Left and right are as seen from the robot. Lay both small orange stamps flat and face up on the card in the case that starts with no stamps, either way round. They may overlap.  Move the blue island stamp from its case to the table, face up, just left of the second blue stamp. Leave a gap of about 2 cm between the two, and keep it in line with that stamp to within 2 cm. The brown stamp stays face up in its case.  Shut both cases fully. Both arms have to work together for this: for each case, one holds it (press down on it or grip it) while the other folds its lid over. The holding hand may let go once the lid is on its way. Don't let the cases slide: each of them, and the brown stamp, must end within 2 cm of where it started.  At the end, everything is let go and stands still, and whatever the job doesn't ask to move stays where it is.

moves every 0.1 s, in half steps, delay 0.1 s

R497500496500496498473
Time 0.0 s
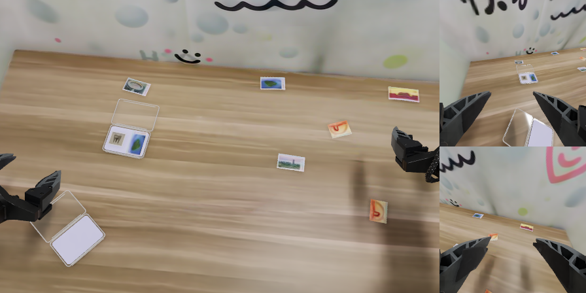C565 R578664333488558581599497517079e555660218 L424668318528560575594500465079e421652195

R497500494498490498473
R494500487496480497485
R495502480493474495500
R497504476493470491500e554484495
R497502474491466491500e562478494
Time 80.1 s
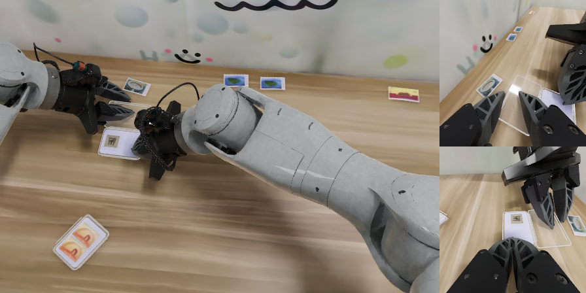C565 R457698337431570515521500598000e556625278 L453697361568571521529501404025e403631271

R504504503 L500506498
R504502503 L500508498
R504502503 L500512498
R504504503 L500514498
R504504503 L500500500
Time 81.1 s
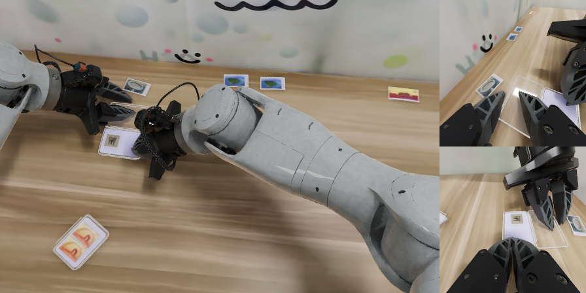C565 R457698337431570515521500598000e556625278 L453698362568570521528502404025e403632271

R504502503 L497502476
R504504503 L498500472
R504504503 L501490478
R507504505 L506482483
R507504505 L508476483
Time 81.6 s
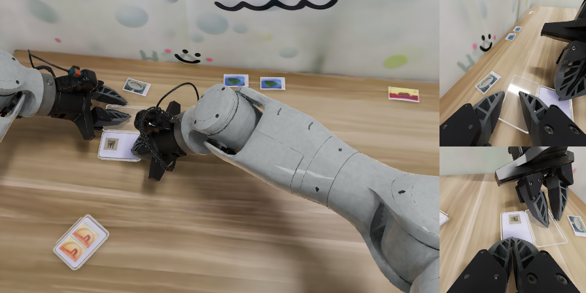C565 R457698337430570514520500598000e556625278 L452695359567570523530503405026e398632267

R507502505 L506474481
R507502505 L505476475
R507504505 L503476473
R507504505 L505480489498502498509
R507504505 L505482507498502500509
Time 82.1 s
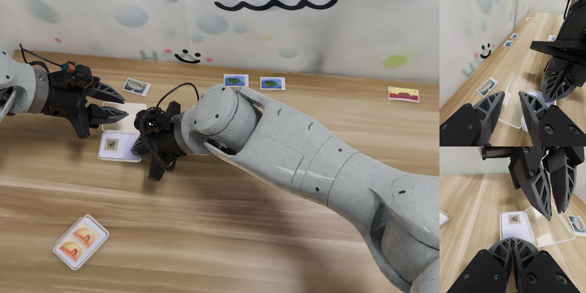C565 R457698337430570514520500598000e556625278 L452689355568570521528501404031e395630265

R505504505 L504492516500500500505
R505502505 L501506508
R507502505 L500516500
R507504505 L500514500
R505504505 L500512500
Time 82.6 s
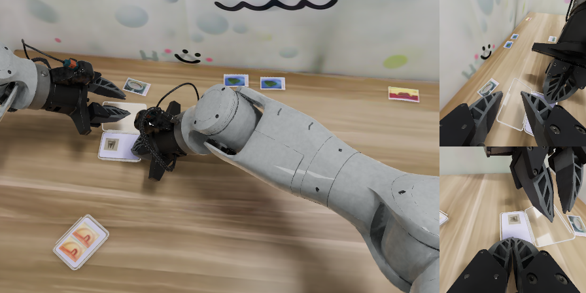C565 R457698337430570514520500598000e556625278 L453690357568570521528502404033e397630266

R505502505 L500512500
R507502505 L500512500
R507504505 L502510500
R505502505 L500506500
R505502505
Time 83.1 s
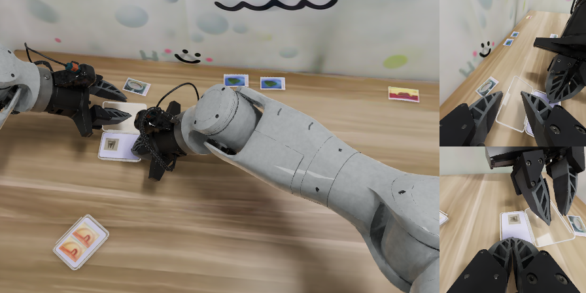C565 R457698337430570514520500598000e556625278 L453692358568570521528502404033e397631266

R507504505
R507504505
R505502505
R505502505
R507502505
R507504505
R505504505 L497494474
R505502505 L493490450
R507502505 L494484438
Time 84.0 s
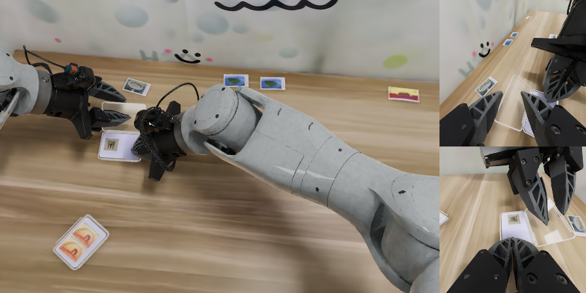C565 R457698337430570514520500598000e556625278 L452688353568569523529503405035e393630261

R507504505 L499486434
R507504507 L501498433
R507502505 L500508437
R507502505 L498504458
R507504505 L496500472
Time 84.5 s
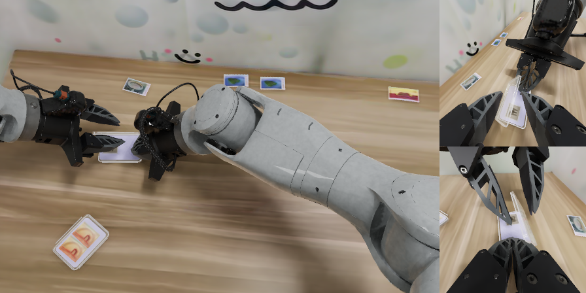C565 R457698337430570514520500598000e557625278 L451688340568570521528502404035e386628252

R507498505 L499502480
R507494505 L500502486
R526490501 L501502490
R546484496 L499502490
R562476494 L498508486
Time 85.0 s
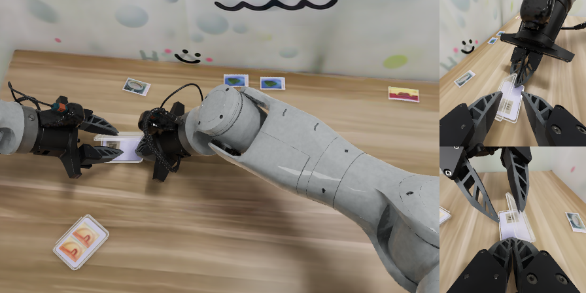C565 R462698336431571514521500598000e561624277 L451689337568570521528501404035e384628249

R564468494 L498514484
R542474498 L500510486
R526466501500500502530 L500512488
R520454497500500502530 L498518486
R517454506502502502520e525494491 L498524486
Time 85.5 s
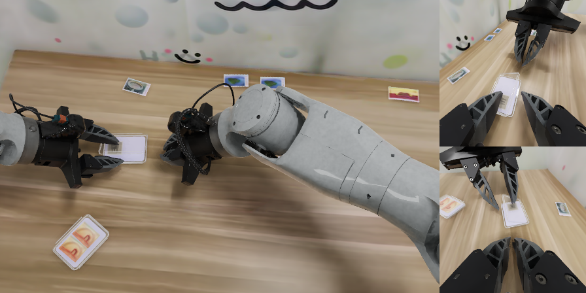C565 R474690334432572514521501598028e572621274 L451694333568570521528502404035e383628246

R507462505e515498492 L499522490e507514491
R498476502 L499518496e507514493
R499486504 L500510500
R499490504 L496508499
R499492506 L496508499
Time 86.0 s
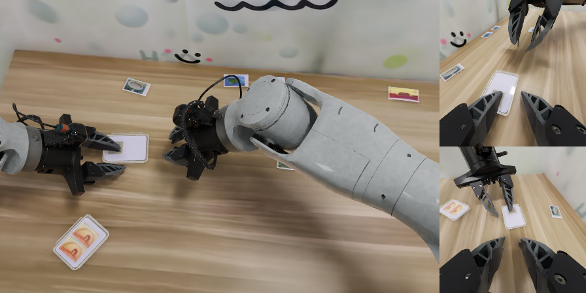C565 R474688334432571514521501598029e574621273 L451696333569569521528502404034e384629245

R499492506 L496494497
R499490506 L496482497
R499492504 L492462497
R498496502 L492450497
L492458499
